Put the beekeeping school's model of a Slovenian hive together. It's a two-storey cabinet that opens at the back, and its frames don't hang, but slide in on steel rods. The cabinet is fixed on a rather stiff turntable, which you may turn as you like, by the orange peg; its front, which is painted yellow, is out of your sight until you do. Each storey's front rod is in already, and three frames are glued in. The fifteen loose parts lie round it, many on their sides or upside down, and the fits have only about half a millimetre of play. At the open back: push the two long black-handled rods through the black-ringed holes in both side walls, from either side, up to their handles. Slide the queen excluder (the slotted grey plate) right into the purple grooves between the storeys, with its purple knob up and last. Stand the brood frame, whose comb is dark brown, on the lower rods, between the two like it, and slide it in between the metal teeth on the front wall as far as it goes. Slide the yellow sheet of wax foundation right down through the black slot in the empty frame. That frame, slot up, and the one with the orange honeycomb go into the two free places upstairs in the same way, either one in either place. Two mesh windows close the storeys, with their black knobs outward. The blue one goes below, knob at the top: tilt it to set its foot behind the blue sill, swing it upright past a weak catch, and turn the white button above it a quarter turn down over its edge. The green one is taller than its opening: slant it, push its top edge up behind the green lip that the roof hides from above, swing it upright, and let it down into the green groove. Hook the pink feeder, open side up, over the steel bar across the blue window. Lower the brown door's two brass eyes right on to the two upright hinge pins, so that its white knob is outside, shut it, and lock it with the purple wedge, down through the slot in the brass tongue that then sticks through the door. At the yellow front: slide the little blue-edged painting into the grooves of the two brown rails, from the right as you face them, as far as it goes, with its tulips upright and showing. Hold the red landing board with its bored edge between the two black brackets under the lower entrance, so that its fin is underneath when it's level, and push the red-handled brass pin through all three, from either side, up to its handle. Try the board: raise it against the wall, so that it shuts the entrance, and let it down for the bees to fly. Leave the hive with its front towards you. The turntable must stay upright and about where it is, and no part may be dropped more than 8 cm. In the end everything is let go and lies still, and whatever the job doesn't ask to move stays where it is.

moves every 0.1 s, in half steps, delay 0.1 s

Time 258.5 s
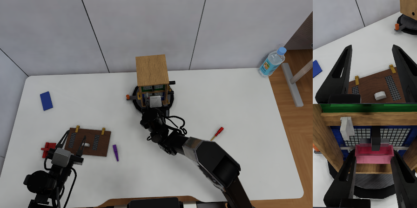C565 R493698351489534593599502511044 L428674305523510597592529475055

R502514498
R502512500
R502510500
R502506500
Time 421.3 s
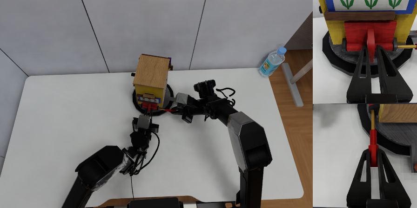C565 R512707341424563516519498598013 L489705342520510598598500480013

L496502502
L496502502
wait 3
R494498502
R488496503
R484496505
R484496505
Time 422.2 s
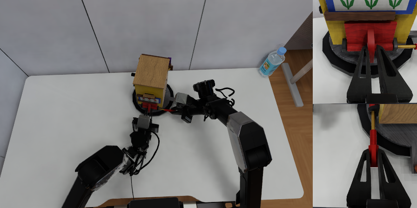C565 R511707341424563516520499598013 L489705342520510598598500480013

R484496503
R484496503
R484496503
R482496505
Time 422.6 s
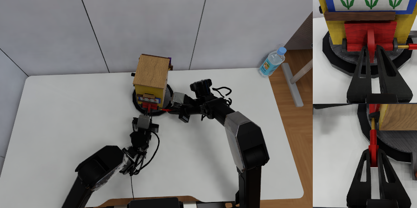C565 R508707341424563516520499598013 L489705342519510598598500480013

R482496505
R482496505
R486498503
R488498503
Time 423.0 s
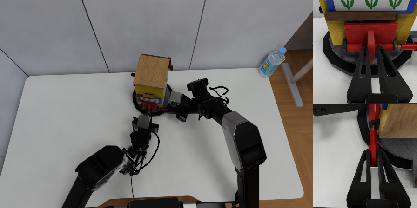C565 R506707342424563516520499598013 L489705342519510598598500480013

R490498503
R490498503
R494498502
R496498502
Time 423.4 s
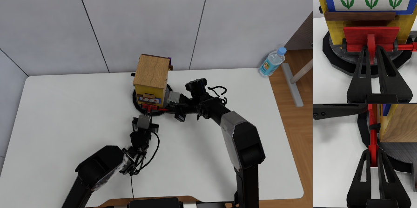C565 R505707342424563516520499598013 L489705342519510598598500480013

R496498502
R496498502
R496498502
R496498502
R496498502
R496498502
R496498502
R502500500500500500514
R506504500500500498512
R506504500500500498509
R504502498
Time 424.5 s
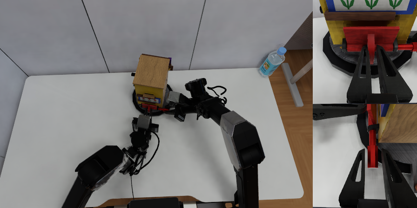C565 R505707342424563516520499598023 L489705342519510598598500481013

R504500498
R504500498
R504500498
hold
hold
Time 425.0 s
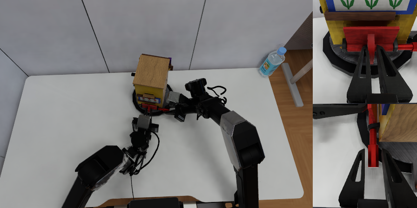C565 R505707342425564516520499598024 L489705342519510598598500481013

R516486497 L498506500494498502500
R530470494 L494512500486498501500
R540448495 L496512502482500501500
R541434491 L500502506482500501500
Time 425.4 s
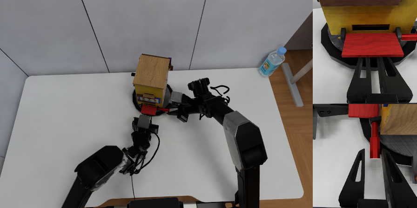C565 R510704341425565515519500598024 L488710341519520596598501481013

R537442478 L499494508490500499506
R532456470 L498486506498500498506
R526468468 L498488502
R522478469 L500492502
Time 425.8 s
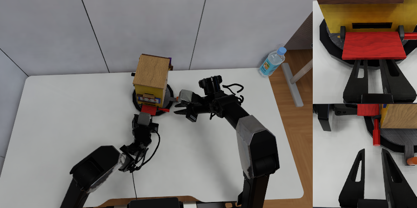C565 R516694335425564516520498598024 L488710342519525595598501481018

R518484477 L500494502
R509492489 L500498494502500498500
R504496496 L499502486504500500500
L499506484
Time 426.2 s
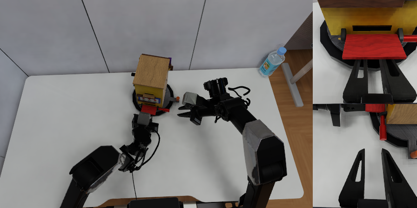C565 R518692333425564516520498598024 L488709342519523596598500481018

L501510482502502502500
L501506482506502500500
L497504484506500500500
L497506484504500500500
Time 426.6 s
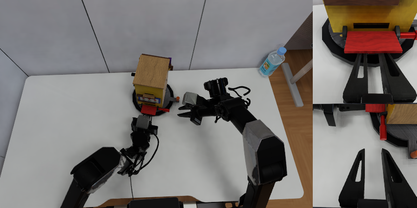C565 R518692333425564516520499598024 L487709339519518596598500480018

L499506490
L500506494
L500506496
L500504496
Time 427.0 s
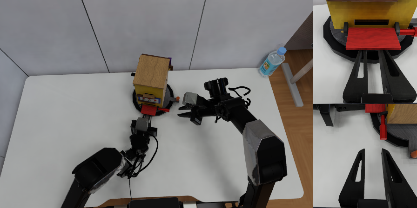C565 R518692333425564516520499598024 L487709338520518596598499480018

L502504498
L502504498
hold
hold
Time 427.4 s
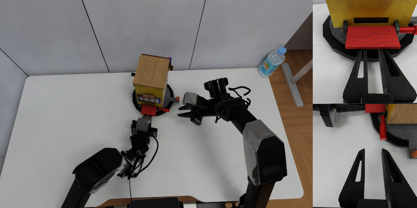C565 R518692333425564516520499598024 L487709338519518596598500480018

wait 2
L498484500
L498468498
L498458504504498498500
L499452510506498496500
